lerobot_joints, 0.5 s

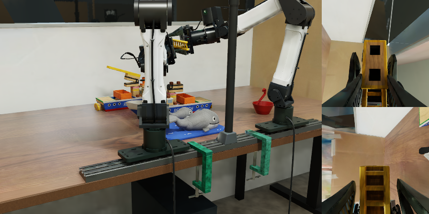R joints 22 80 54 13 -36 73, 356 3 306, 51 84 -18, 6 -25 -97, 53. L joints -30 80 27 67 16 -104, 326 17 302, 68 -69 23, -4 28 96, 31. Camera -784 651 379, 86 -46 -24, -47 -88 0
{"right_j1.pos": 21.7, "right_j2.pos": 80.0, "right_j3.pos": 54.0, "right_j4.pos": 13.4, "right_j5.pos": -36.4, "right_j6.pos": 72.9, "right_grip.pos": 56, "left_j1.pos": -30.2, "left_j2.pos": 79.9, "left_j3.pos": 27.3, "left_j4.pos": 66.6, "left_j5.pos": 16.0, "left_j6.pos": -104.0, "left_grip.pos": 32}

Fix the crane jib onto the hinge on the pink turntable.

{"right_j1.pos": 21.7, "right_j2.pos": 80.1, "right_j3.pos": 54.1, "right_j4.pos": 13.5, "right_j5.pos": -36.4, "right_j6.pos": 73.1, "right_grip.pos": 20, "left_j1.pos": -30.2, "left_j2.pos": 79.8, "left_j3.pos": 27.3, "left_j4.pos": 66.5, "left_j5.pos": 16.1, "left_j6.pos": -103.9, "left_grip.pos": 20}
